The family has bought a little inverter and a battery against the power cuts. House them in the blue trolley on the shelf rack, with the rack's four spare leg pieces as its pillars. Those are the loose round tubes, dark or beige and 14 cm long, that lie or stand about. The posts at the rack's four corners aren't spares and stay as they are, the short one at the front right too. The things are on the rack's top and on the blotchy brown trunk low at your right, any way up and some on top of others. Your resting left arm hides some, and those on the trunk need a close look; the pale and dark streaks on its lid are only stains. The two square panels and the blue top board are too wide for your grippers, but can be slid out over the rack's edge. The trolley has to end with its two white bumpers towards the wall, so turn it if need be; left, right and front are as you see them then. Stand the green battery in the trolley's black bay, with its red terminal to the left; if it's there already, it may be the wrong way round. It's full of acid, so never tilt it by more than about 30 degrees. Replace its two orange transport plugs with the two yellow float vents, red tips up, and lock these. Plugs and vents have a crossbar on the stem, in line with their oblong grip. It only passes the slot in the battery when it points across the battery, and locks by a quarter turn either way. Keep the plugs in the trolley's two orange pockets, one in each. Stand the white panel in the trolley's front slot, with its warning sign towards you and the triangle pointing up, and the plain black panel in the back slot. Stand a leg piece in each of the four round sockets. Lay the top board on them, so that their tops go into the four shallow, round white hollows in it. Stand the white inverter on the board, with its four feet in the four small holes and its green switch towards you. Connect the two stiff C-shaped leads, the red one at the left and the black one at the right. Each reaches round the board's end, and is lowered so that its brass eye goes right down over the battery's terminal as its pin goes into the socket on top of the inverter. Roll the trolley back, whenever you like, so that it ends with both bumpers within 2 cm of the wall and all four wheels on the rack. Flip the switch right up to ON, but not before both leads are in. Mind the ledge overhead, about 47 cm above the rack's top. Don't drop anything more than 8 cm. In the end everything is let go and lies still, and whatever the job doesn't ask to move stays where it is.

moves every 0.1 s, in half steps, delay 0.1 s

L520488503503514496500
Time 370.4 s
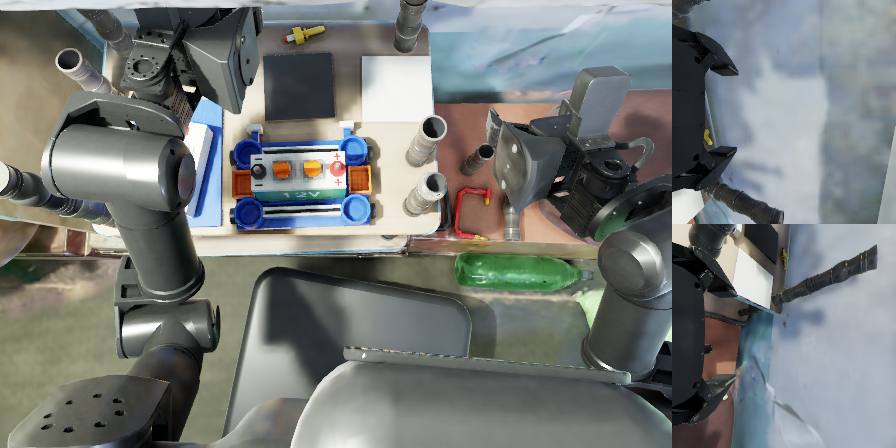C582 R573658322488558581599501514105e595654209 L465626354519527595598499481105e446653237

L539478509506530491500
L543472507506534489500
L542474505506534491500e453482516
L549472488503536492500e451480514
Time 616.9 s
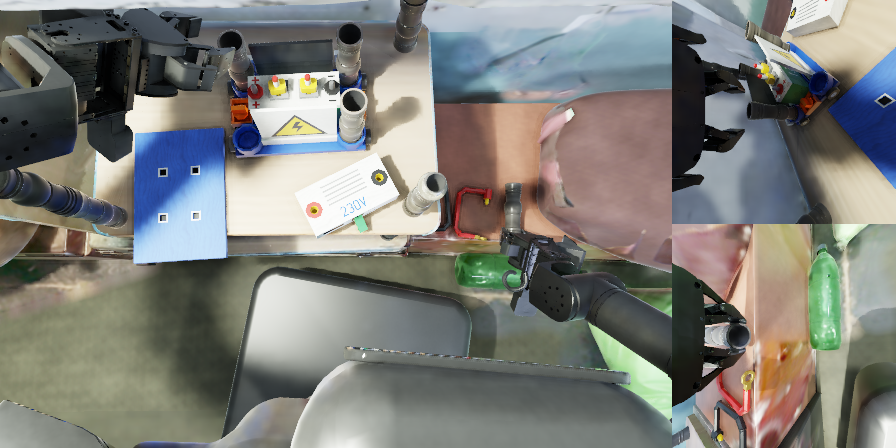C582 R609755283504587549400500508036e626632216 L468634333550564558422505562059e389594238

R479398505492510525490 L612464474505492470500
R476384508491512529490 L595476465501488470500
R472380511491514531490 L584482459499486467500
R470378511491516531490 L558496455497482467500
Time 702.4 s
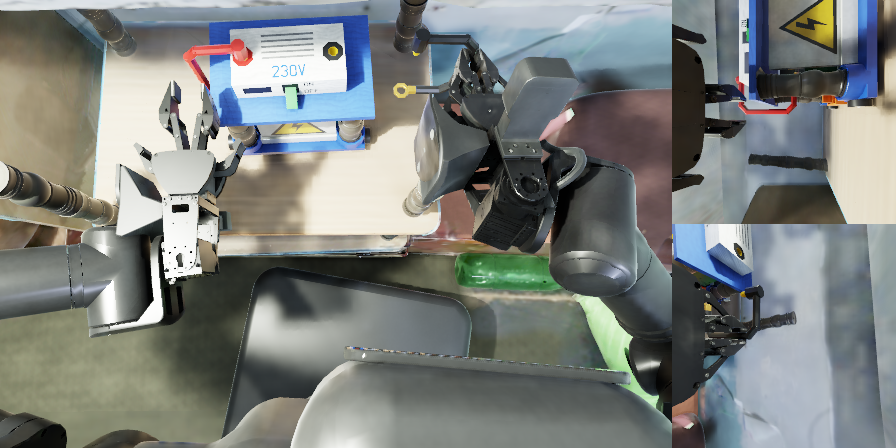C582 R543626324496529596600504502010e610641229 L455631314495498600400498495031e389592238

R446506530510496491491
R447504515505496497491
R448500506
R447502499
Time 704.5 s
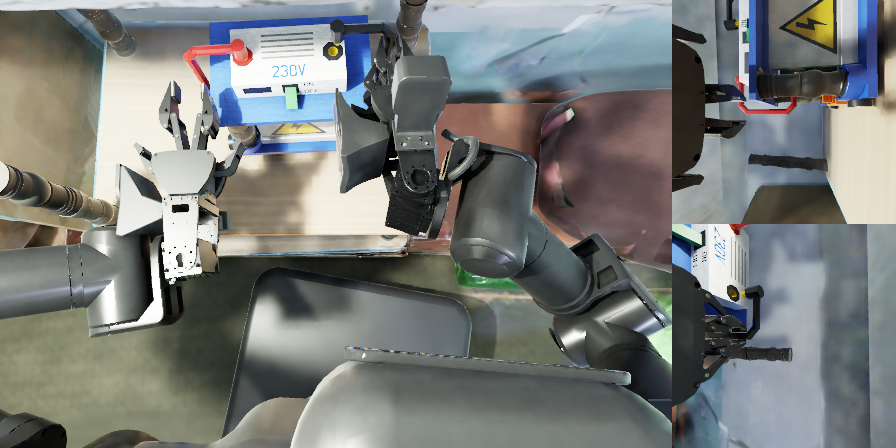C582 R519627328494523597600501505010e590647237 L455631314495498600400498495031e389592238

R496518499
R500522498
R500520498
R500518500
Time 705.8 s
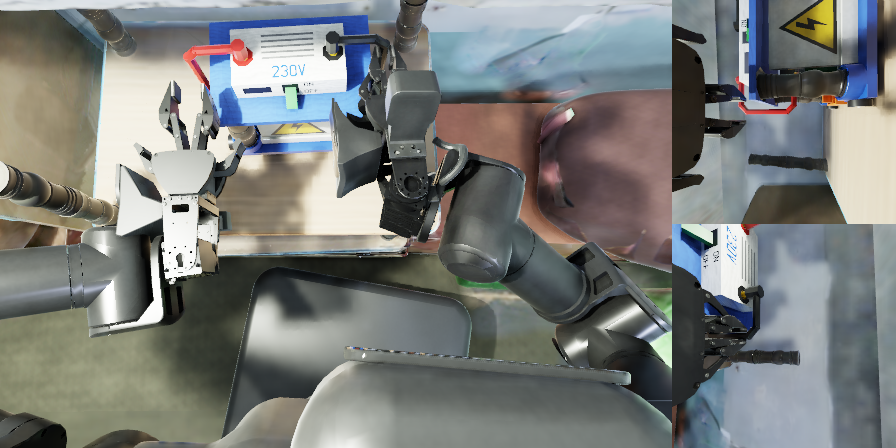C582 R518633328494523597600502506010e592648234 L455631314495498600400498495031e389592238

R500514500
R500514500
R502510498
R500506498
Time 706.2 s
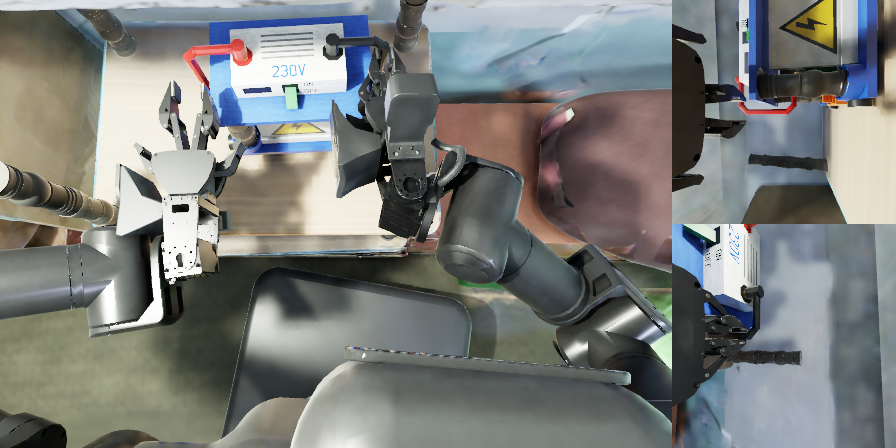C582 R518635328494522597600502506010e592648234 L455631314495498600400498495031e389592238

R500506498
R500506498
R500506498
R500506498
R500506498
R500506500
R500504500
R500504500
R500504500
R500504500
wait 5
Le492518474
Le486536451
L496498497e487542443
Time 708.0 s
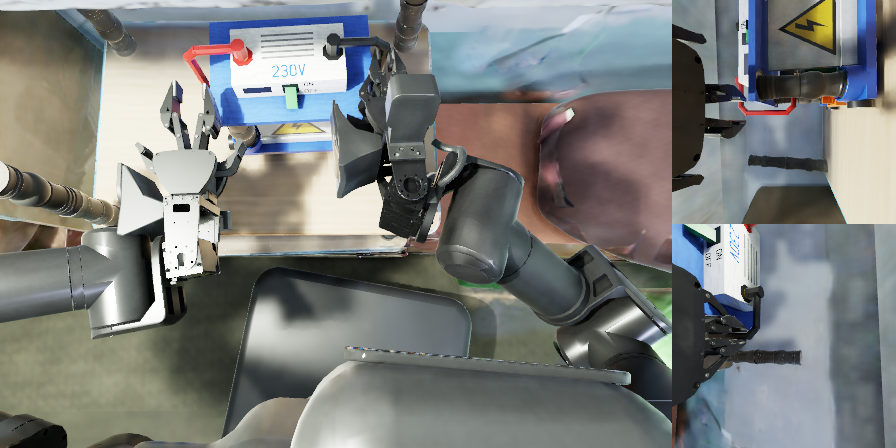C582 R518635328494522597600502506010e592648233 L455631315496498600400498495031e388595235

L498496500e491538448
L494500499e491536444
L490502498e493538436
L490504498e493540432
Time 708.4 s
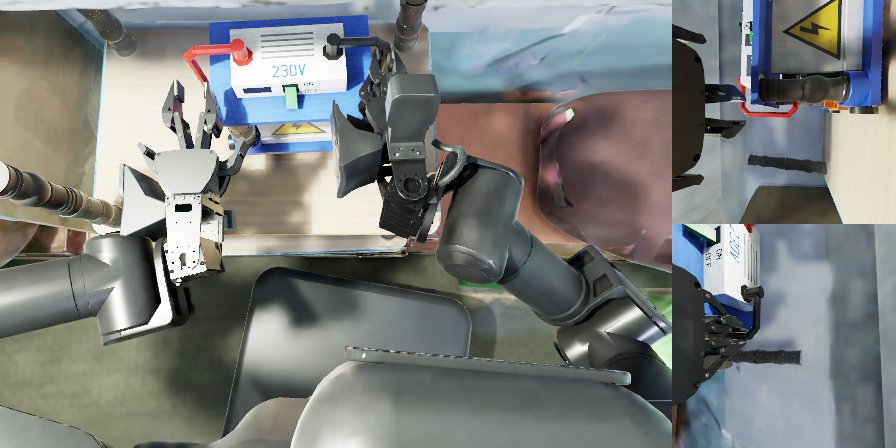C582 R518635328494522597600502506010e592648233 L456630315495497600400500495031e387600230

L492502499e494538438
L490502498e494534440
L488502500e495530444
L486502500e494526448
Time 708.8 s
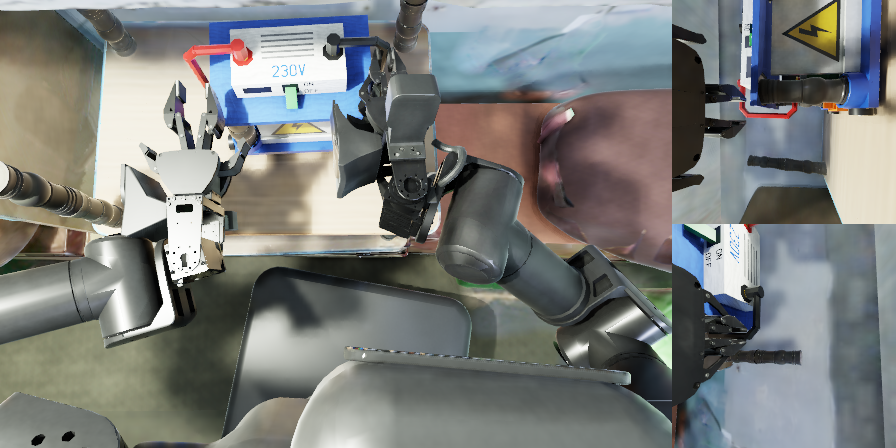C582 R518635328494522597600502506010e592648233 L457630314496497600400501496031e387602228

L486502500e494522452
L486500500e495518459
L488500500
L490500500
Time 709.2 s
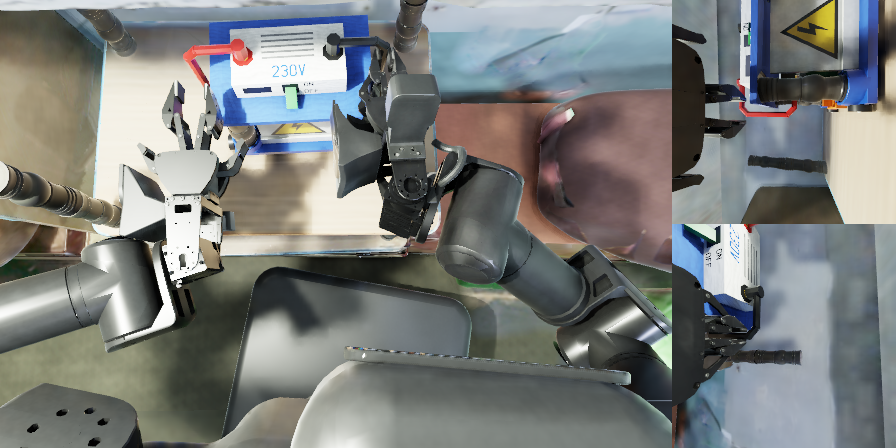C582 R518635328494522597600502506010e592648233 L456631314495497600400499495031e387604224

L496500499e499508482
Le499510484
hold
hold
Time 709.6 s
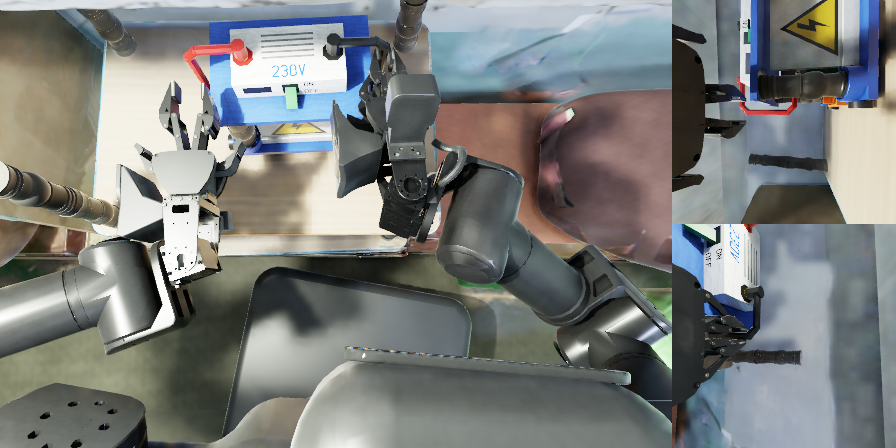C582 R518635328494522597600502506010e592648233 L455630314495497600400498495031e386604223

hold
hold
hold
hold
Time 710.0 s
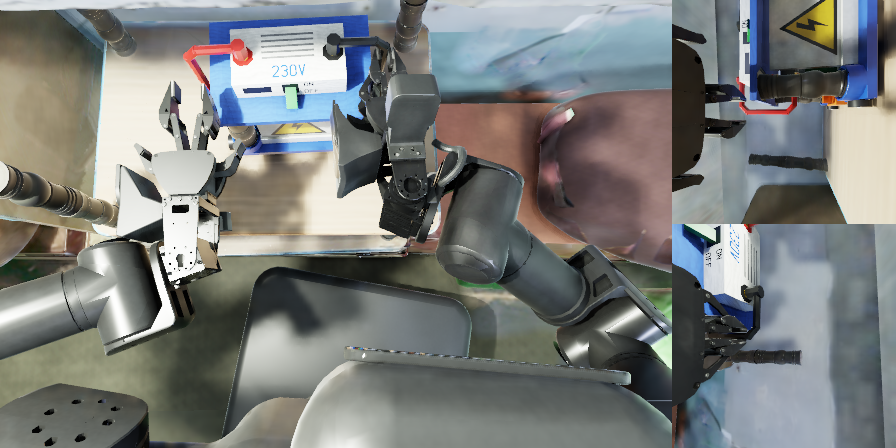C582 R518635328494522597600502506010e592648233 L455631314495498600400498495031e386605222

hold
hold
R500502500498500500523
R500500500498500500523
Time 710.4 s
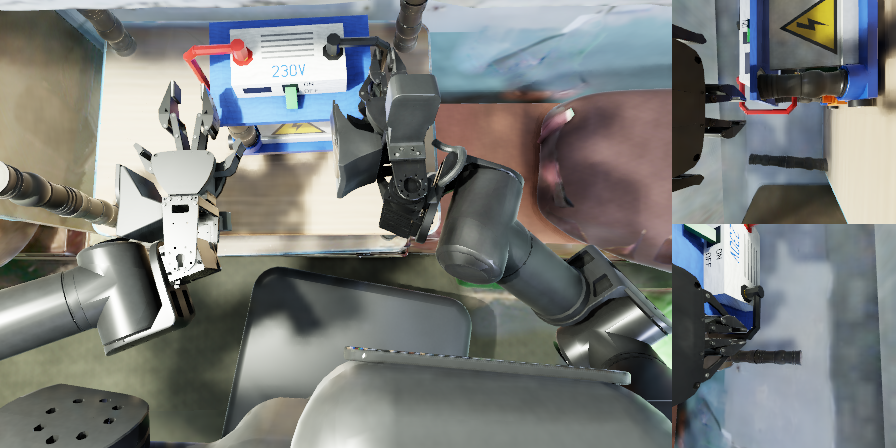C582 R518636328494523597600501506013e592648233 L455631314495498600400498495031e385602221

R503486468500500502519 L480478499499514504500
R506470438504500503506 L460456497500530510500
R535472439500486502500 L453454490496532513500
R566478458496472499500 L465468482488530510500
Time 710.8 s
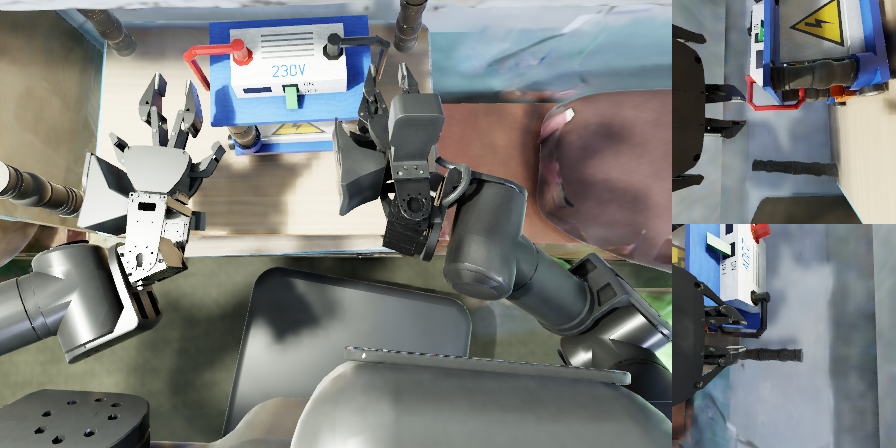C582 R519635318489526596599502511032e600646229 L450624314513499599401493513031e383586217

R604472487499470496500 L487484471481526507469
R610472498497468495500 L502498466475522506469
R615474505497468495500 L529508462469520505479
R615474505499468496500e619376433 L540512464469518505500
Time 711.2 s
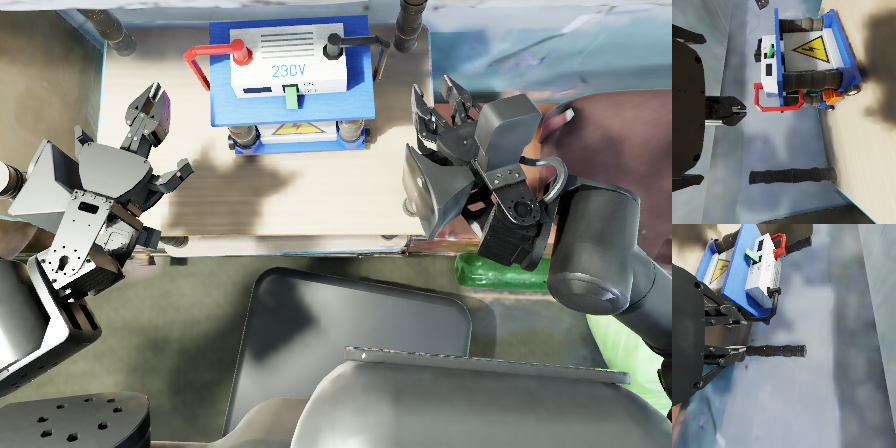C582 R538632316464531588593502537032e624631220 L450624307530518594405493531000e384565211

R595480504499476494500e583396443 L563514466469518505500
R576488505499484494500 L570516469468514507500
R550490502498486498500 L584526471468510507500
R544492503498490498500 L589540474470506507500
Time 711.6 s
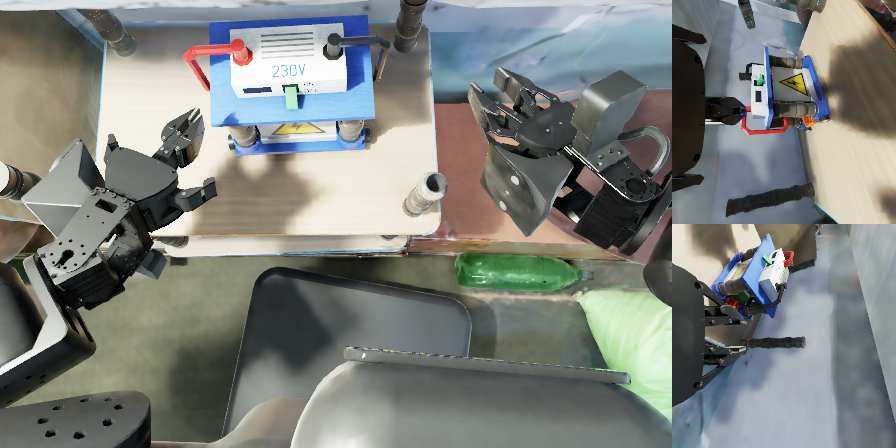C582 R553630316451533581586500551032e639613211 L463629301536541583409498541000e386564212

R530492503500492498500 L584562484477498506500
R522492504500494498500 L571576490483492503500
R510492502 L556590495486486502500
R504490503 L545596499488482502500
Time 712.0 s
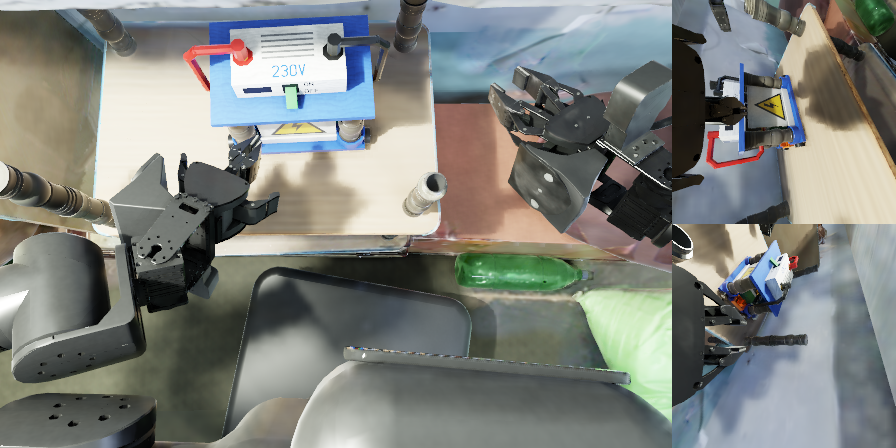C582 R557630316448535578583500555032e642606208 L478645298531554578407500537000e386594220

R500490502 L539602498489480502500
R498490502 L537610496489478502500
R498490502 L527594494489482502500
R498490502 L519574495492488501500
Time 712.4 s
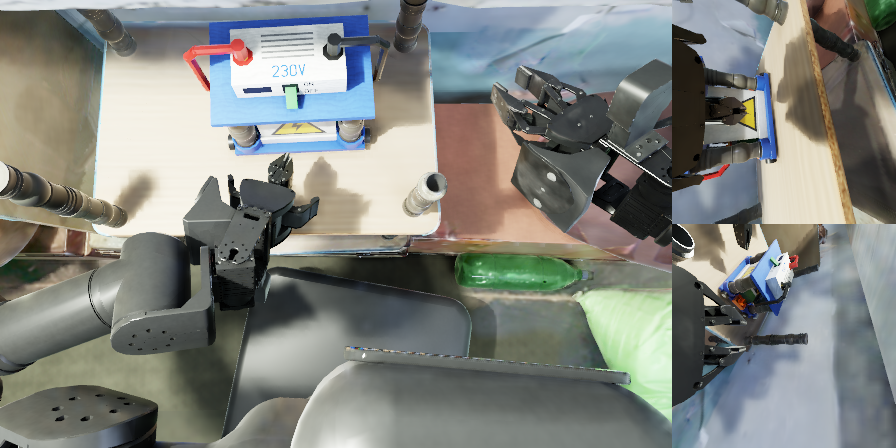C582 R557630316448535578583500555032e643605208 L486664297519559578403501523000e396624222

R498490502 L508552499496490501500
R498494500 L507546497496492501500
R498496500 L506532499498494502500
L504526499498494502500
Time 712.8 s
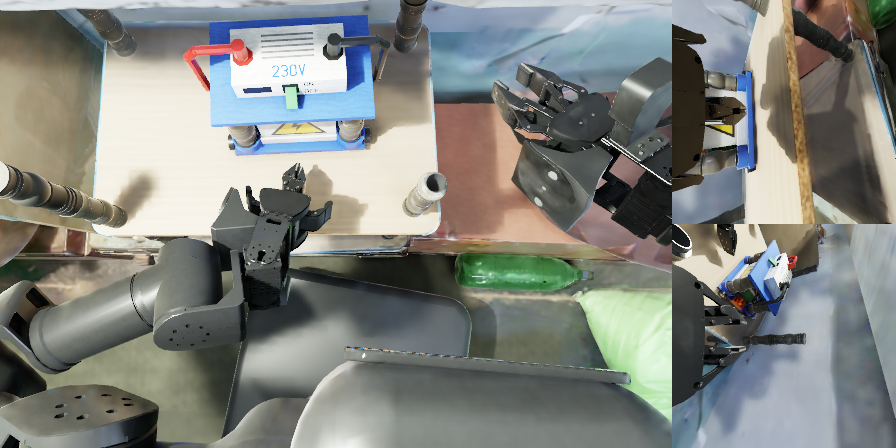C582 R557629316448534578583500555032e643605208 L488673298514561578402500518000e401632221

L500514500
L498506500
hold
hold
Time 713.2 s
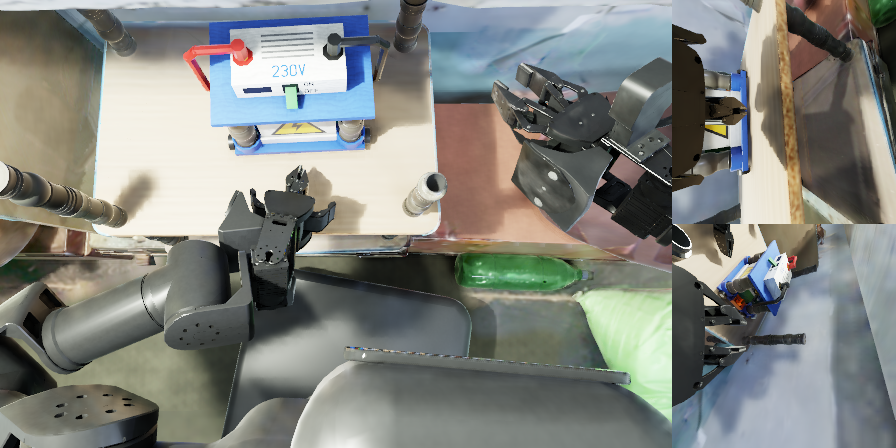C582 R557629316448534578583500555032e643605208 L488674297513561578401500517000e403634222

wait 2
L498514524
L496526546
L496520548
L495510542
L498502538
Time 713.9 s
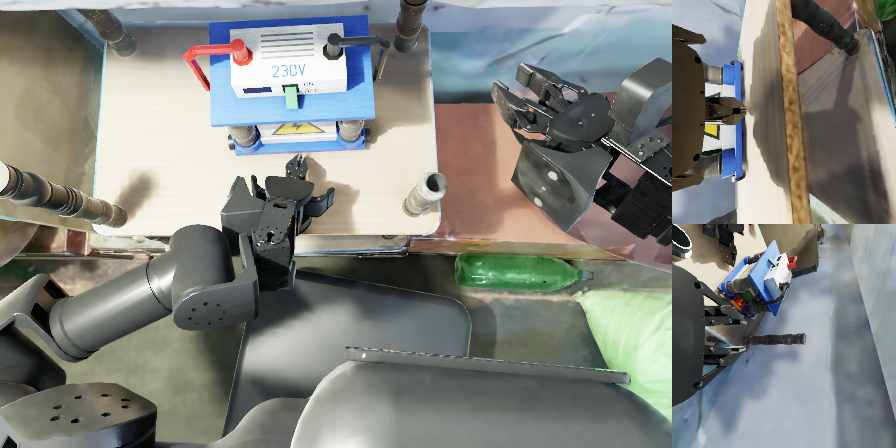C582 R557629316448534578583500555032e643605208 L488678306513562578401500516000e405635224

L498500538
L497498542
L497500544
L496500546
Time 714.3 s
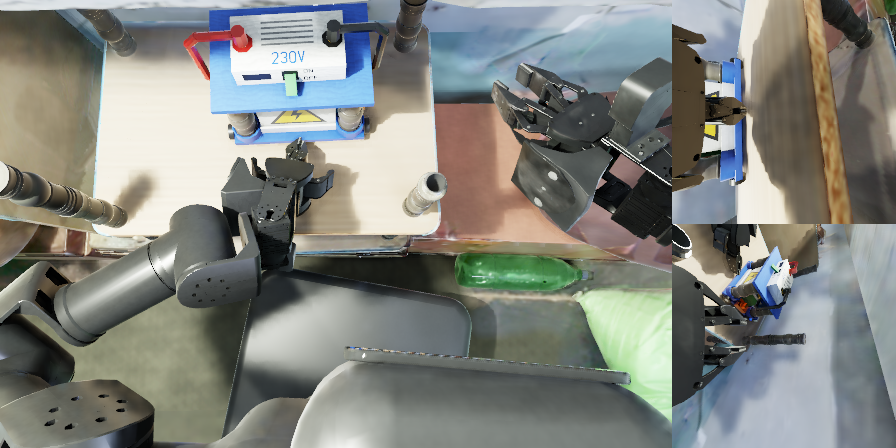C582 R557629316448534578583500555032e643605208 L487678313513562578401500516000e407636228

L494500546
L495500544
L495500544
L495500540
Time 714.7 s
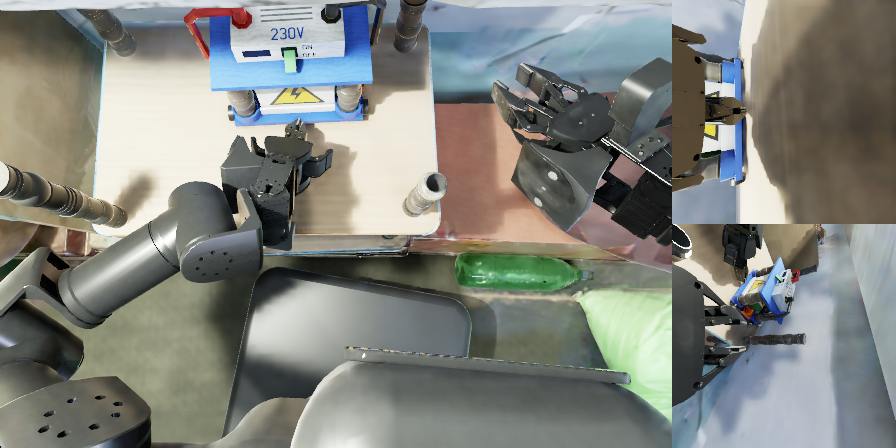C582 R557629316448534578583500555032e643605208 L487678322513562578401500517000e409636232

L496500536
L497500530
L498500526
L498500522
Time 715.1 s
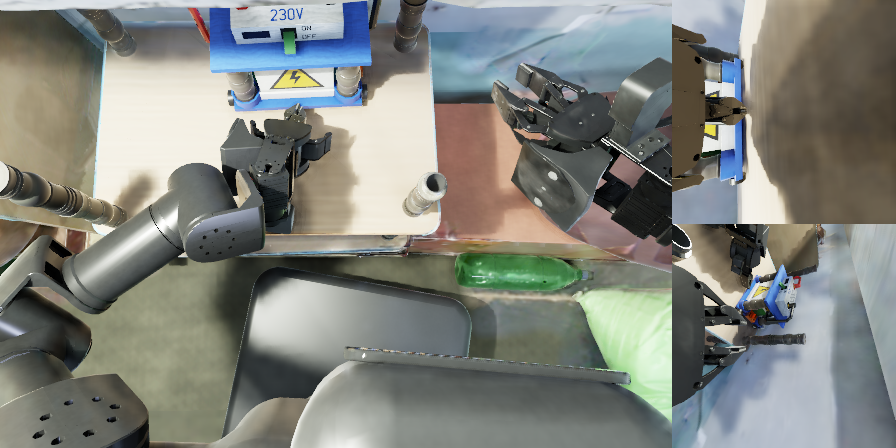C582 R557629316448534578583500555032e643605208 L487678328513561578401500516000e411636236

L497500520
L497500516
L497500516
L498500510
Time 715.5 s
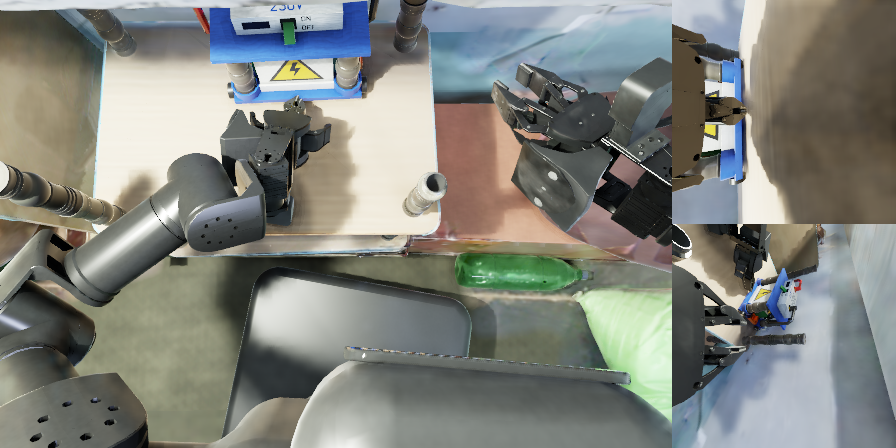C582 R557629316448534578583500555032e643605208 L486678331513561578401500516000e411636237

L499500504
L502486474500500498500
L503472448501502496500
L503478456
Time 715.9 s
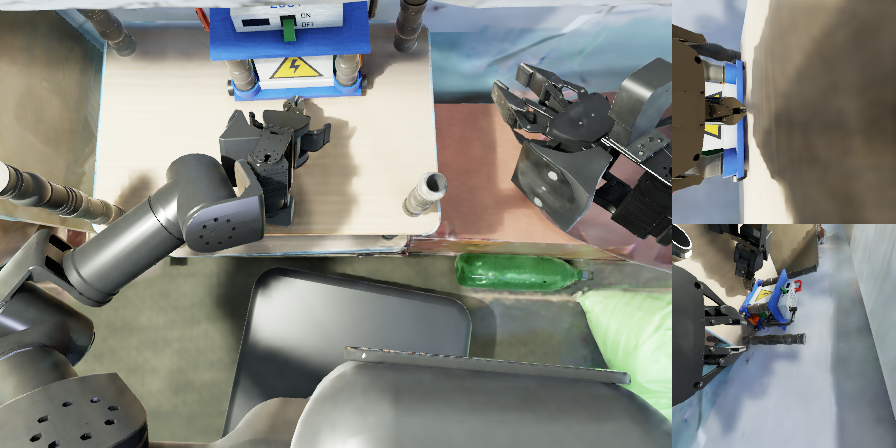C582 R557629316448534578583500555032e643605208 L486675326514561578401501516000e409635235

L501466472503504482500
L500450474507504469500
L495436479519500473532
L499430482526496478532
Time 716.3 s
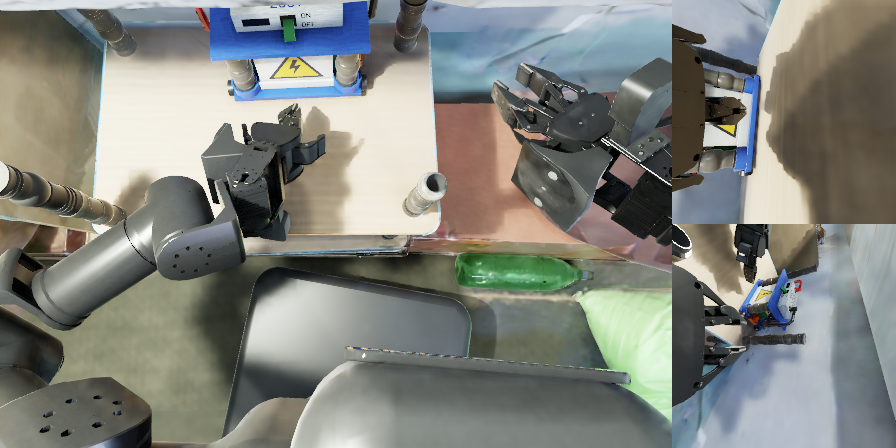C582 R557629316448534578583500555032e643605208 L487666322524552582403516519006e403632229

L500432490531492487525
L501436496534488493508
L502438498533486495500
L505440497533488497500
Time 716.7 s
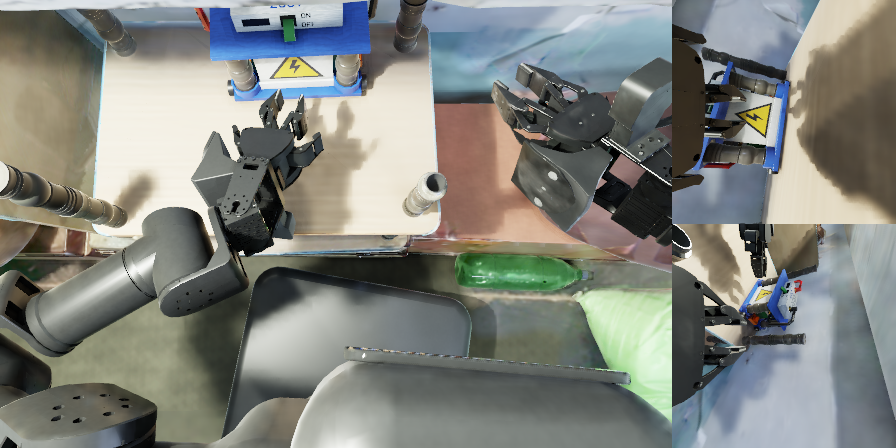C582 R557629316448534578583500555032e643605208 L486651322519529594403518515031e403633224

L504448503532486503500
L503458507531482507500
L504466511529482511500
L502472514526482514500
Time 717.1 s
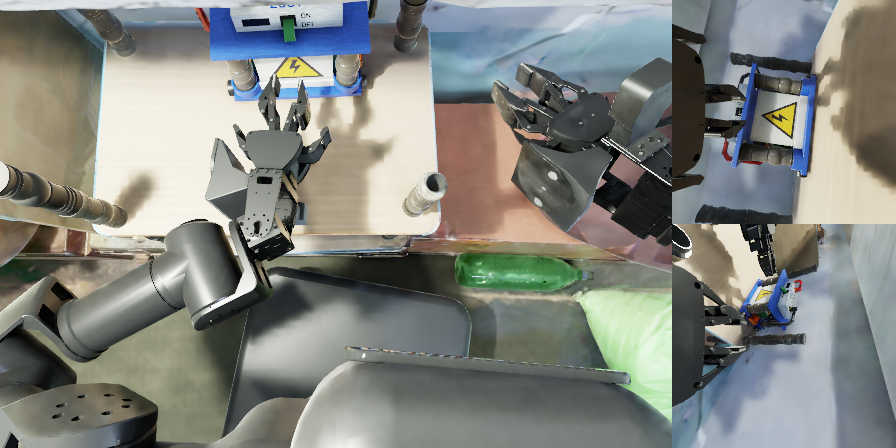C582 R557629316448534578583500555032e643605208 L486641323507507600401510506031e409639223

L501476516526480516500
L503480519525478518500
L504492511514488511500
L503500505
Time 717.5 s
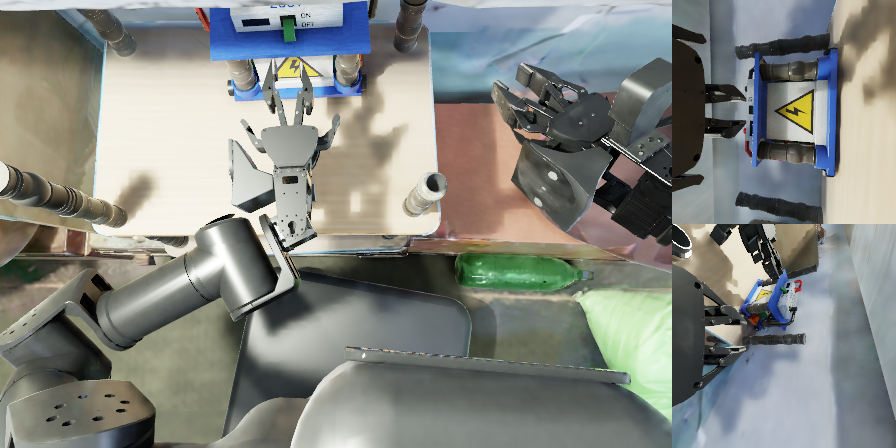C582 R557629316448534578583500555032e643605208 L486637326494491599400500494031e415643226

hold
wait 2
L501496518
L500494535
L500492535
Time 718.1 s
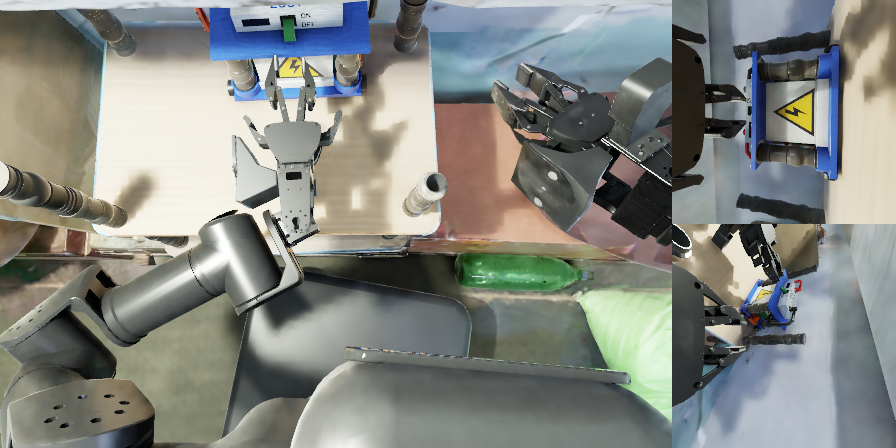C582 R557629316448534578583500555032e643605208 L487637329494491599400500494031e416644228

L499496528
L500498522
L497498520
L498496514
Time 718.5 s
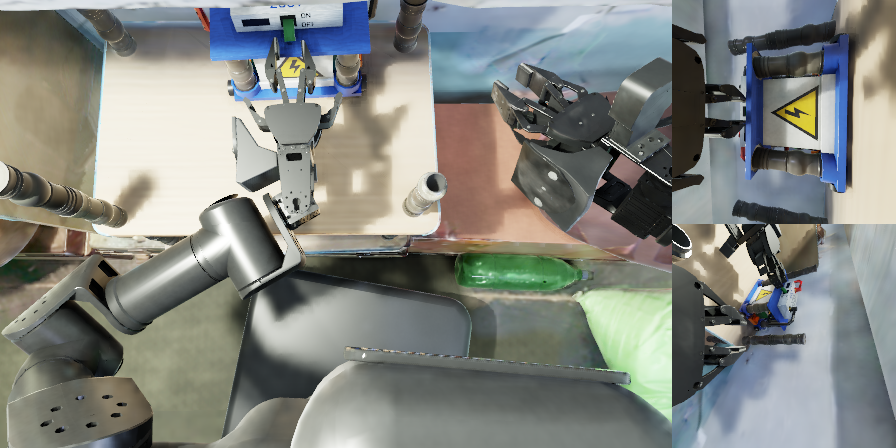C582 R557629316448534578583500555032e643605208 L486636334494491599400499494031e418644231

L500498514
L500498514
L499498516
L499498516
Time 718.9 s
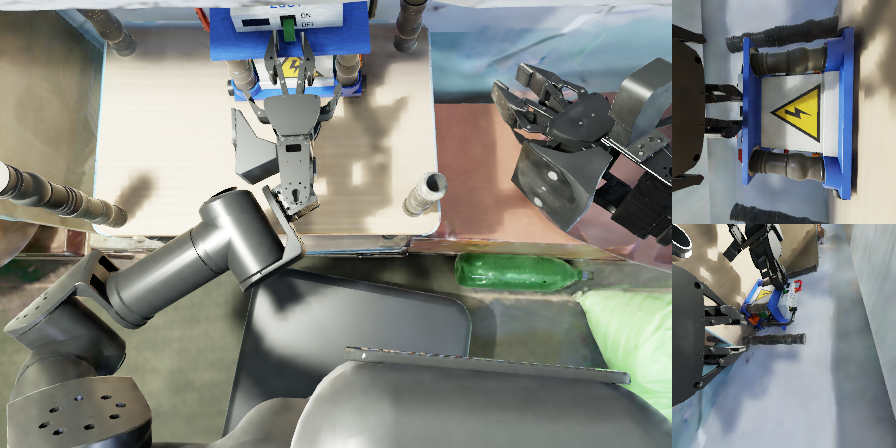C582 R557629316448534578583500555032e643605208 L486636337494491599400499494031e419644232

L500500510
L499500504
L500500500500500500476
L500498500500500500476
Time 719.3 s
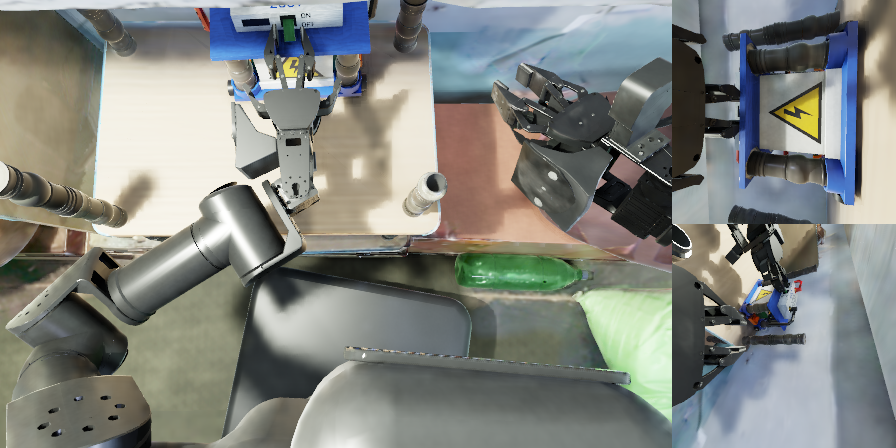C582 R557629316448534578583500555032e643605208 L486636338494491599400499494024e419644233

L500498500500500500483
L500500500500500500493
L500500500500500500493
L500500500500500500493
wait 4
L500498500486500500490
L500496500474500498490
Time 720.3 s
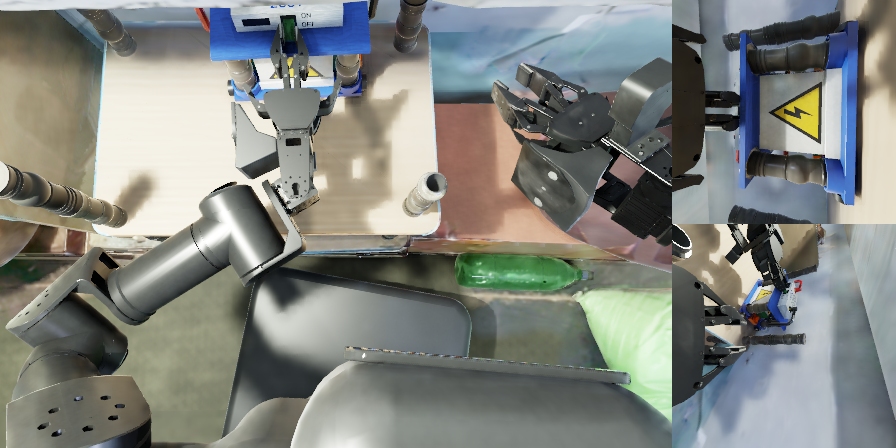C582 R557629316448534578583500555032e643605208 L486636338494495600400499494014e419643234

L500492500470500497490
L500494500470500499490
L500494500472500499490
L500494500472500499490
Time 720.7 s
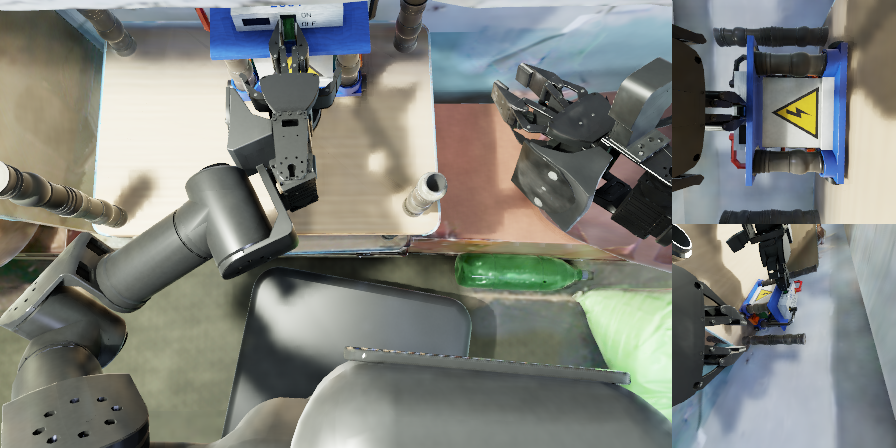C582 R557629316448534578583500555032e643605208 L486635338494517598400500494015e420641239

L500494502470500499490
L500494502470500499490
L500494502470500499490
L499494504470500499490
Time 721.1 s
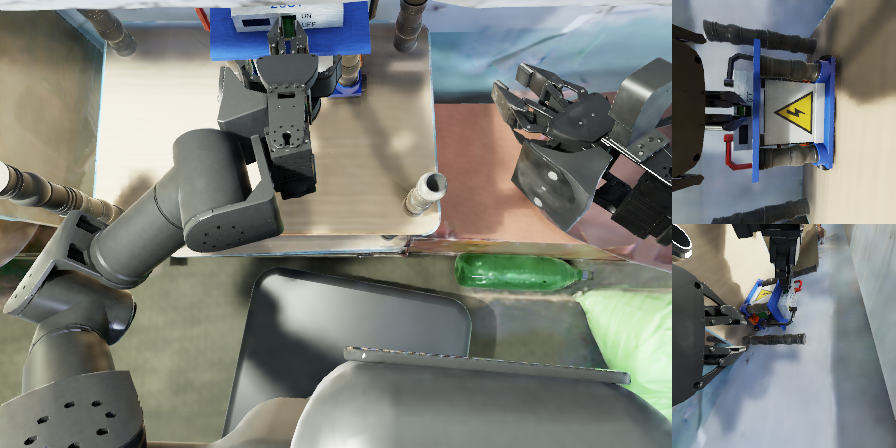C582 R557629316448534578583500555032e643605208 L486634338494538592400499494015e422639245

L499496504484500499490
L499498504
L498500502500500500514
L498500502500500500512
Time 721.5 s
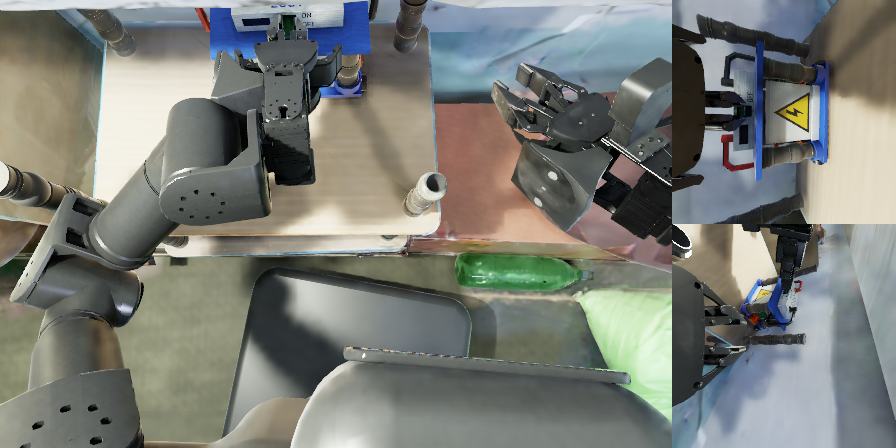C582 R557629316448534578583500555032e643605208 L486633338495545589400499494015e425638249

L498500502500498500510
hold
hold
hold
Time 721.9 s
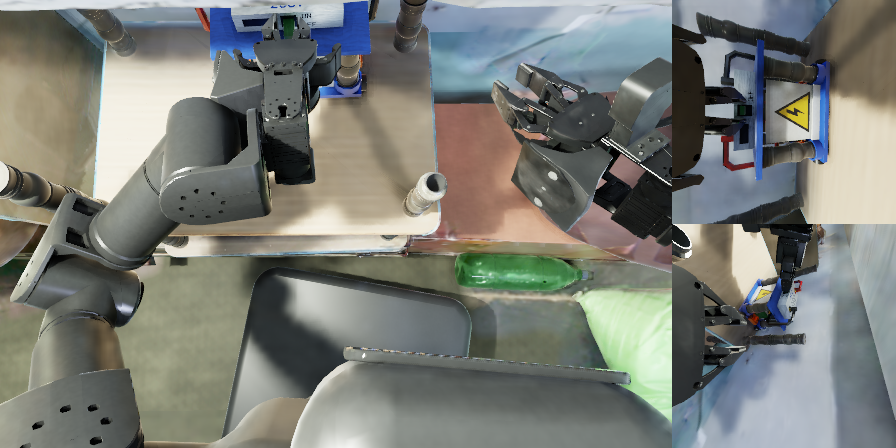C582 R557629316448534578583500555032e643605208 L486633338494545589400499494025e424639247

hold
L500502498516500501500
L500504498532500501500
L504514490534502504500
L506514489534502504500
L504514490534502504500
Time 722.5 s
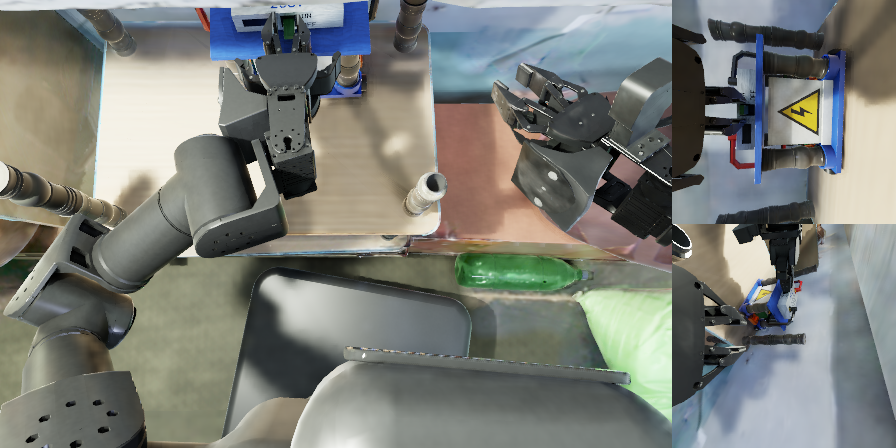C582 R557629316448534578583500555032e643605208 L486632339493520598400500493025e421641241

L504518490534502504500
L501518492534502504500
L501520492534502504500
L501518496518500503500
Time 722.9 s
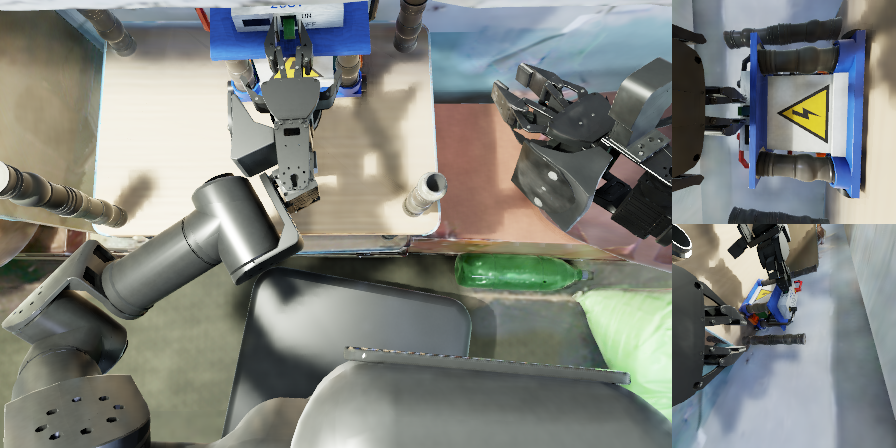C582 R557629316448534578583500555032e643605208 L486632338494492599400500494025e419643234

L500518498
L500502498500500500481
L500502500500500500481
L500502500500500500487
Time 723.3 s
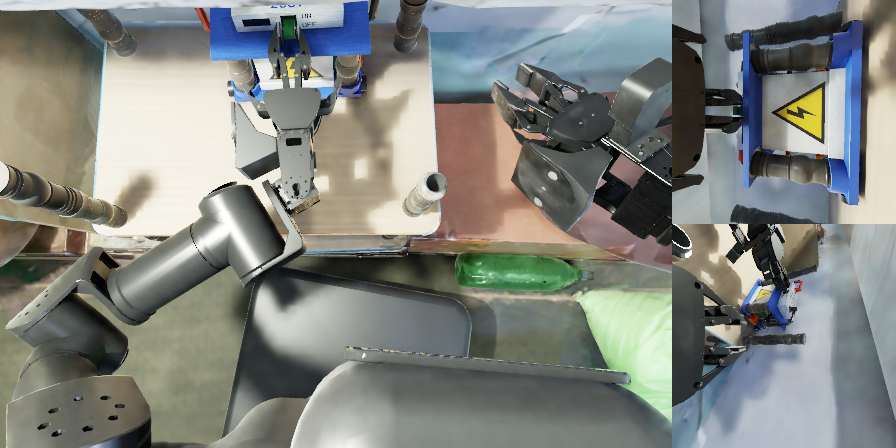C582 R557629316448534578583500555032e643605208 L486634338494491599400499494015e419644233

L500502500500500500493
L500502498500500500493
L500502498500500500493
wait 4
L500500500486500500490
L500498500474500498490
L500494502470502499490
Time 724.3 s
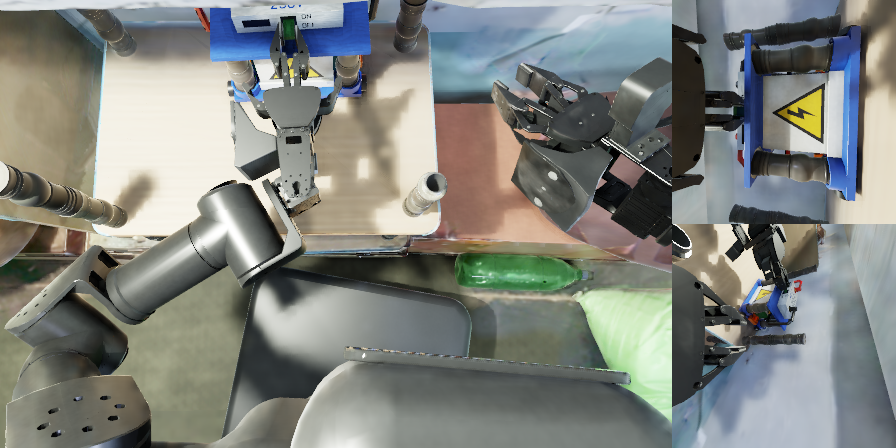C582 R557629316448534578583500555032e643605208 L486634337493500600400500493015e419643234

L500494502470502499490
L500494502470500499490
L500494502470500499490
L499492504470500499490
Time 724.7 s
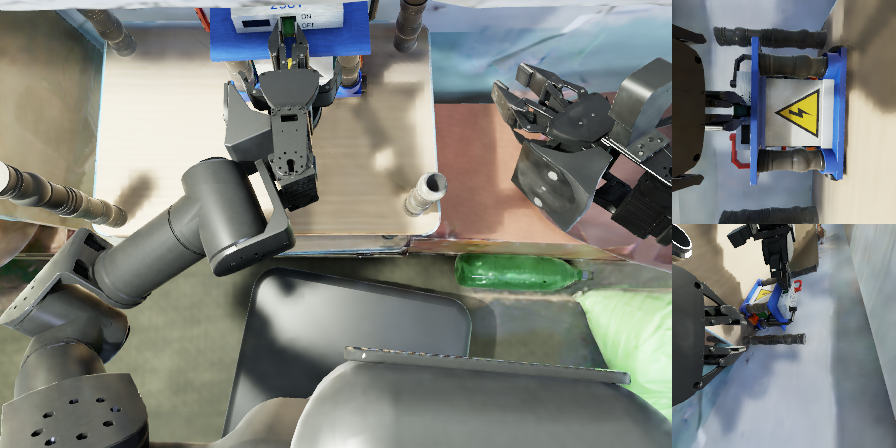C582 R557629316448534578583500555032e643605208 L486633337494522597400500494015e420641240

L499492504470500499490
L499492506470500499490
L499492506472500499490
L499494506484500499490
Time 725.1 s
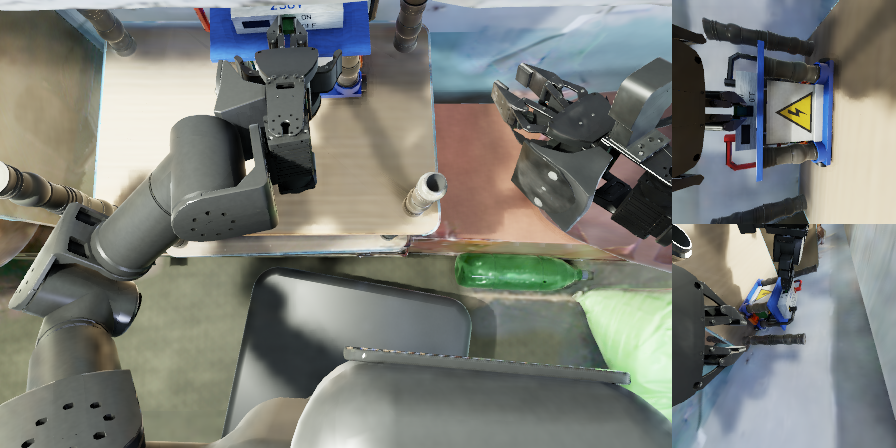C582 R557629316448534578583500555032e643605208 L486633338494543590400499493015e424639247

L499496506
L498498502502500498490
L498498502504500499490
hold
